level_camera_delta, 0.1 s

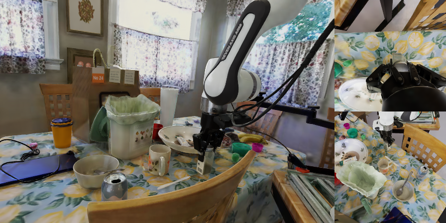R 166 305 655, -1 100 1, -82 0 -57, 45. Camera 408, 2 22 97, 100 -8 0

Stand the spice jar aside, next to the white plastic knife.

R504494491499502499459
